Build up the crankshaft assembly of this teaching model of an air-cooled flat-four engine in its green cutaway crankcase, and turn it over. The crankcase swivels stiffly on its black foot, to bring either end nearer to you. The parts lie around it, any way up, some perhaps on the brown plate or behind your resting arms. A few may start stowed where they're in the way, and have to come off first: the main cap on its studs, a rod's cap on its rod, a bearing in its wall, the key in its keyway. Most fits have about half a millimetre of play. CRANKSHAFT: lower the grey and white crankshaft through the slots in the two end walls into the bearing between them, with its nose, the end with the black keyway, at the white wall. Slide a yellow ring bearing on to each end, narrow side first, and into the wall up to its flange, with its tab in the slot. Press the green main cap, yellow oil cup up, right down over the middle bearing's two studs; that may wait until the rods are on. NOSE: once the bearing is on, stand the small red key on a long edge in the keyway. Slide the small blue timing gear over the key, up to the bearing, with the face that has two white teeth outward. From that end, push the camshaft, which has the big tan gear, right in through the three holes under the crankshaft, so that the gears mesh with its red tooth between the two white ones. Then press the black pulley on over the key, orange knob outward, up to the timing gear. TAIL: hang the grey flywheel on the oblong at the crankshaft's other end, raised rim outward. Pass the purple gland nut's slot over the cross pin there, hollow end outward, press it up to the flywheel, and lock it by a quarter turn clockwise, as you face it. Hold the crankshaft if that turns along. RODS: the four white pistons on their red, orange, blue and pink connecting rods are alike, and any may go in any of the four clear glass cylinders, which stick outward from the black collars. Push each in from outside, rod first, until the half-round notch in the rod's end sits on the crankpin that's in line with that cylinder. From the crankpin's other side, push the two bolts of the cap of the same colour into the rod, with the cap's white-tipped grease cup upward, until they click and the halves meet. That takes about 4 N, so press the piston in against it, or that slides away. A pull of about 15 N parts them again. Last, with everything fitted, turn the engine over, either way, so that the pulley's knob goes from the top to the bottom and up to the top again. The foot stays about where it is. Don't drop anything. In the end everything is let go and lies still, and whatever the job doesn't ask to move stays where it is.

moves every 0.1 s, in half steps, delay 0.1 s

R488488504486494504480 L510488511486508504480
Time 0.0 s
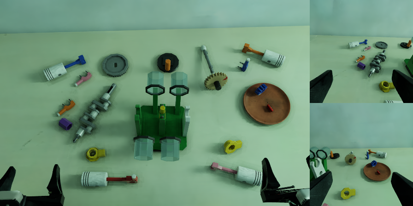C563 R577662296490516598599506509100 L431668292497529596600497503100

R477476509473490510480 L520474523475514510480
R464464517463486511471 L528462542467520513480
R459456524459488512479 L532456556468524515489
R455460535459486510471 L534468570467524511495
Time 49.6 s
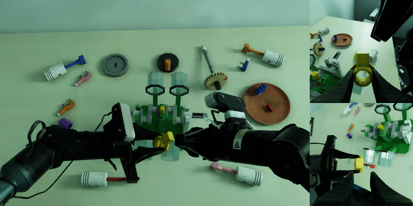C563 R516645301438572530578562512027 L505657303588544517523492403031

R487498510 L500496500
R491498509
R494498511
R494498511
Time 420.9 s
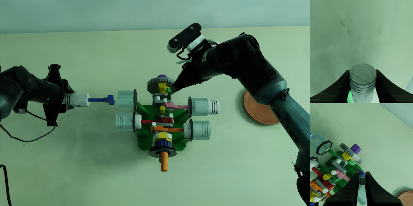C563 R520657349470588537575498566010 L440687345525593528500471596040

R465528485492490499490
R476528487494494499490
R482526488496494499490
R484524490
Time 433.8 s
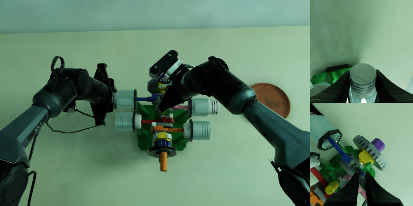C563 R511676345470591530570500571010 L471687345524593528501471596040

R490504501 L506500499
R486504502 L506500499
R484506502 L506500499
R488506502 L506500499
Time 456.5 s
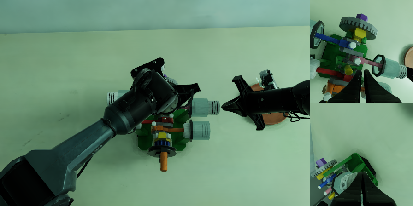C563 R550686340436572525549564441000 L511670334515592535593475526012

R495500495 L478492513519530536500
R497500496 L478496517519528536500
L479500521520528538500
L479498521514518526500
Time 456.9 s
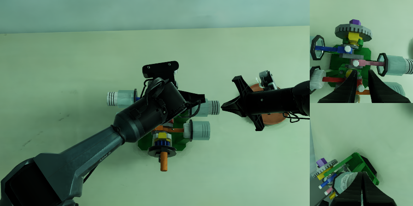C563 R550686340435572525548564440000 L512670335507590542599490506020

L476496518509508517500
L476492516503500508500
L476490514503496506500
L475492512503496506500
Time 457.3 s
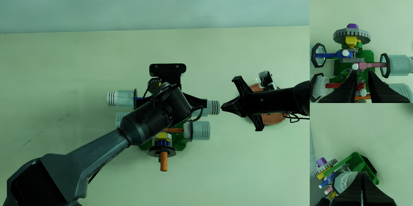C563 R550686340435572524548564440000 L512671335503589546600497498020

L475492512503496504500
L479494509
L485496506
L486496504
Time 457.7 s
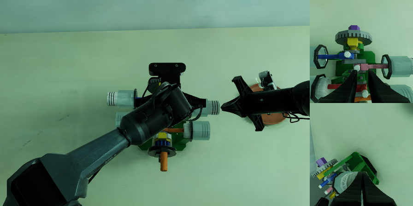C563 R550686340435572524548564440000 L511671336502589546600499498020

L490496501
L494496501
hold
hold
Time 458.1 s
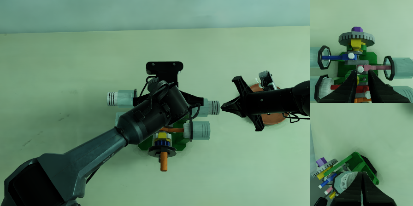C563 R550686340435572524548564440000 L509670337501588547600499499020

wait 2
R496500499 L499510506
R493498497 L495518511
R492498497 L496522515
R493498497 L502516514
R496498501 L508516513
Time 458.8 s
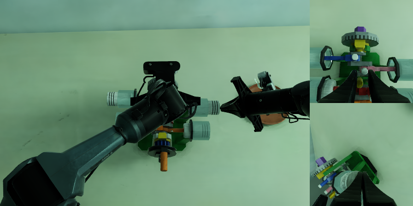C563 R549687339434572523548564439000 L508671338500589546600500500020

R496498503 L510520511
R496496503 L510524513
R496498503 L508526513
R496498503 L508526513
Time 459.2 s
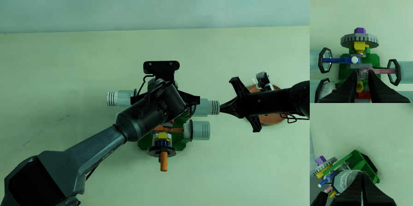C563 R548687339434571523548563439000 L508673339501589546600499500020

R497498505 L507520509
R499498504 L507516507
R501496504 L509512505
R503496504 L509510505
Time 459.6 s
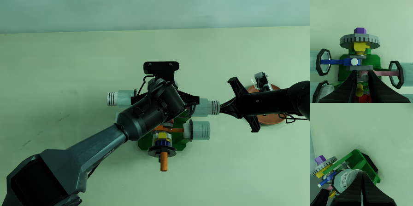C563 R547687339434571523548563439000 L508675340501589546600499499020

R503498504 L509510505500500500489
R503496506 L509510505500500500489
R503496504 L507508505500500500494
R500496502 L507502503
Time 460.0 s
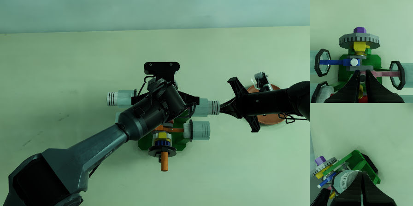C563 R547687339434572523547563439000 L508675340500589546600500499011

R500496502 L507502503
L504502501
L504502501500500500489
L504502501500500500489
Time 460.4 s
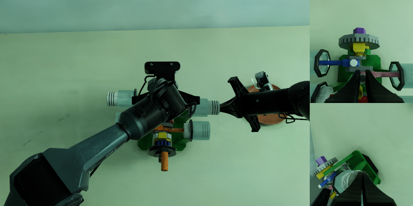C563 R547686339435572524548564439000 L508675340500589546600500499010

L502502502500500500490
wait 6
R496498499 L504500501502502498490
R493498497498498500500 L506500499501502496490
R489498495 L514498498501502494490
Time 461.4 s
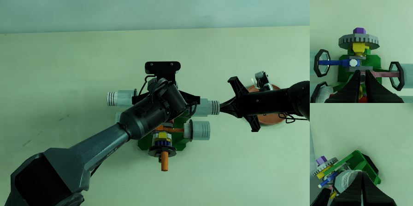C563 R547686339435572524547564439000 L508675340500589546600500500010

R487498494498496502500 L520496497503504492490
R487498494 L518496497503504492490
R483498492500494502500 L520496499503504492490
R480496491498492502500 L526494496503504490490
R478496491499492504500 L528492496504504487490
R476496489499492504500 L532492495504504487490
R474496488499490504500 L538490495504504485490
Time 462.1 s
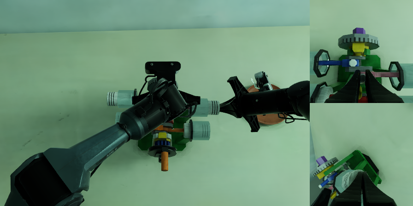C563 R547686339435572524547563439000 L508675340500589546600500499010

R476496487499492504500 L536490495504504485490
R476496487499492504500 L536490495504504487490
R476496487499492504500 L536490495504504487490
R476496487499492504500 L536490495504504487490
R476496487499492504500 L536490495504504487490
R478496489499492504500 L536490495504504487490
R476496487499492504500 L536490495504504487490
R478496487499492504500 L536490495504504487490
R476496487499492504500 L536490495504504487490
R476496487499492504500 L536490495504504487490
R491496495500496502500 L516494498501502494490
R505498503502502500500 L496498501500500502490
R502498502 L498498500500500500514
L500498500500500500509
L500498500500500500506
L497494496
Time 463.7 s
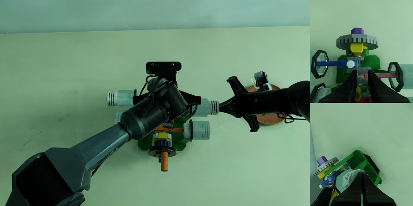C563 R546686339435572525547564439000 L509676340500589546600500499019

L497488496
L497488496
R518494499 L499476492
R534490499 L500464486
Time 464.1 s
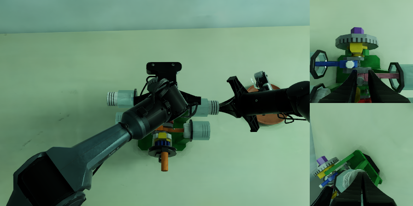C563 R546686339435572525547564439000 L509677341500589546600500499019

R522476483484506502500 L501448476
R504464471472514502500 L499438466498502498500
R487458464464520501500 L498448442493504491500
R480460460462522500500 L496462420488504486500
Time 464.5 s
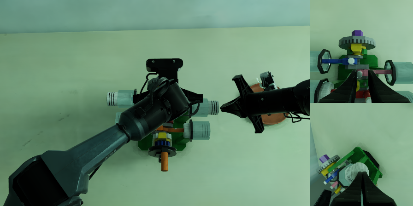C563 R548681337435572522543560432000 L509669338501588547600499499019

R484474470469516498500 L500482427488504488500
R488480473471518498520 L499494421488504486500
R490482475471520496520 L498498415486504484500
R493482477473518496512 L498496417487504482500
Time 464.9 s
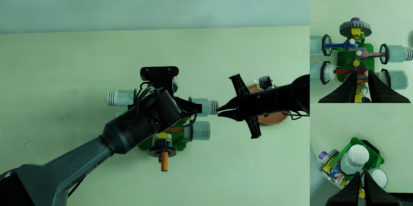C563 R544676331436575516535547419013 L508665327508590542600492497019

R493484477473520494521 L496496414485504480500
R495488479473520494521 L493498410485504480500
R495490480473520494509 L492502418485502482500
R497492482473522492521 L492506414485502482512
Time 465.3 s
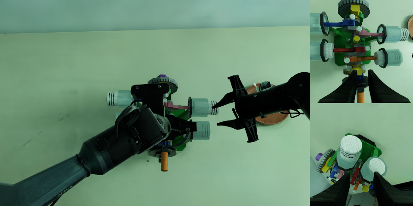C563 R542674327439579511526533409039 L507664314518592536598483496019

R498492484473522492520 L490508415485500480512
R500494486475522492509 L488510419485500482507
R500496486477522491500 L495518434488500484500
R500498488478520489500 L499526450490500487500
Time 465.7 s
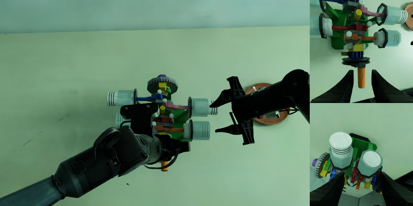C563 R540672324443582507516519403059 L505665302526592530596473497031

R501498490480520491500 L500530462490500489500
R503500493483516492500 L502524469493500491500
R501506496487514492500 L503514477495500493500
R497510496489512494500 L502506486497500494500
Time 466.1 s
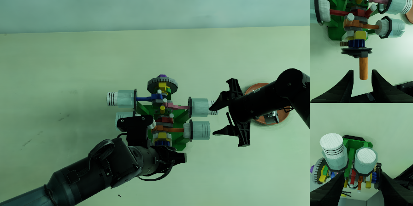C563 R539672322446584503507509401059 L504669297530592526595469498031

R498516498491510493500 L503502490
R498518500491510493500 L501500490
R498522502491510493500 L501502490
R498524502491512493500 L501502490
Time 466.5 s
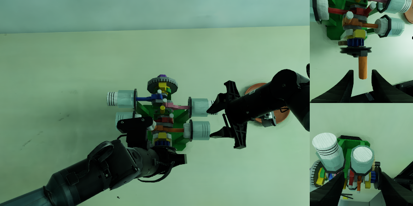C563 R537672321447585501504504400059 L504669296532591527595468498031

R503522504493510493500 L501502492
R505520503495506495500 L499500494
R509518505495504495500
R509516505495504495500
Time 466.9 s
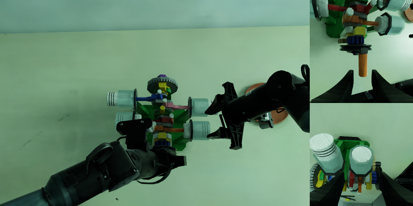C563 R536673320448586501501502400059 L504670295532591526594467498031

R509516505495504495500
R509514505497502496500
R507510505
R505506503
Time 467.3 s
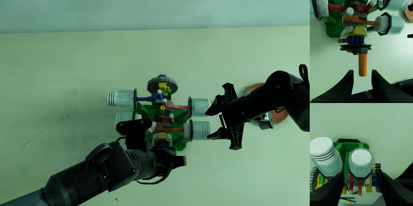C563 R537675321450586500500500400059 L504669295532591526594467498031

R502504502
hold
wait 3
R492518501 L507516503
R484532502 L509528507500498498500
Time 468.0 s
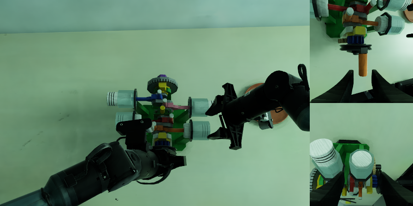C563 R537676321450587500500500400059 L504669295533591526594467498031

R480538503500502498500 L511534508
R478532501 L511536508
R480524499 L509532509
R482520499 L509526509
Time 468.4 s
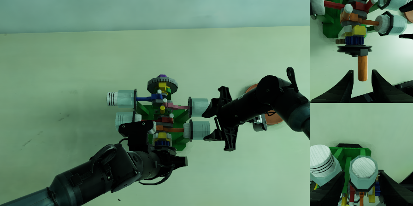C563 R535681322452588501499501400059 L506673296534590526594465499031

R484518498 L507522507
R484516498 L505522507
R488510498 L503518506
R488508498 L503518506
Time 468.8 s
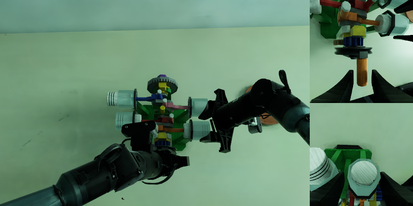C563 R533684322452588501499500400059 L507676297534590526594465499031

R488510498 L505522507
R488510498 L505520507
R492506497 L503518506
R493502497 L499512504
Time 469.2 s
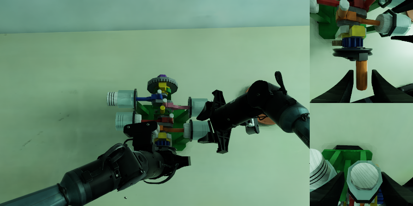C563 R532686322452588501498501400059 L508677297534590526594465499031

R493500497 L498510502
R493500497 L498510502
R493498497499498504486 L499510504498500500483
R495500497498498502486 L499508504498500500483
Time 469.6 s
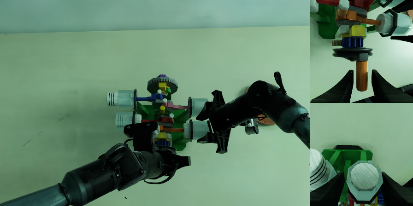C563 R532686322452587501499501400055 L508678297534590526594465499027

R498500498500500502493 L498506502500500500491
hold
hold
hold
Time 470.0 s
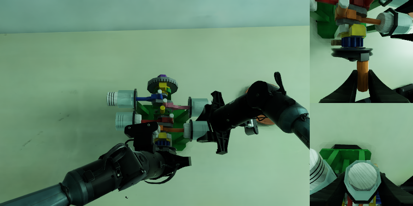C563 R532686321451587500499500400048 L508678297535590526593464499018

R498498502500500500460 L498502500500500502482
hold
hold
hold
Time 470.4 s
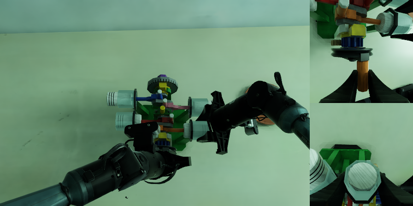C563 R532686321451587500499500400048 L508678297535590526593464499018

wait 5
L494504501
L488506500498500502490
L482508499499500504490
L478510499
L476510499497498507490
L484508498497498505490
L490508499
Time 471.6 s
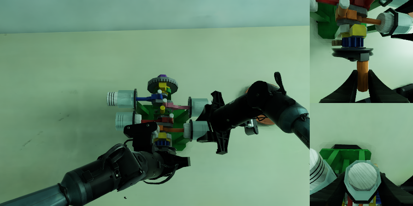C563 R532686321451587500499500400048 L508678297535590526593464499018

L496506499498498502490
L502504498
L508504497498500500490
L512502498
L514500498500500498490
